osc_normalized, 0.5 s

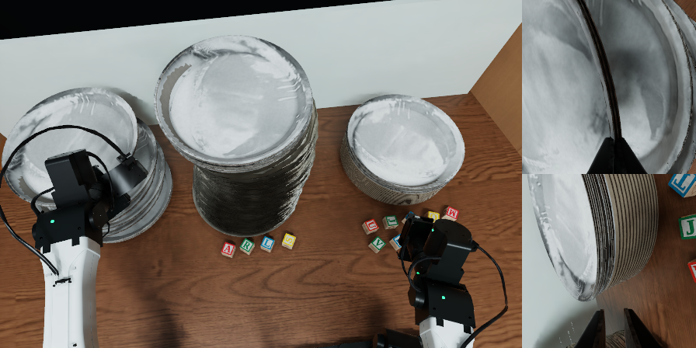R 269 -341 201, 78 -26 -57, -54 19 -82, 14. L 400 326 277, 66 18 -73, -58 -50 -64, 4. Camera 54 11 912, 46 -3 -89, -10 -99 -2

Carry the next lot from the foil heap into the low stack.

[-0.005, 0.046, 0.074, -0.023, -0.016, 0.050, 0.73, -0.236, 0.187, 0.696, 0.128, -0.138, -0.370, 1.00]
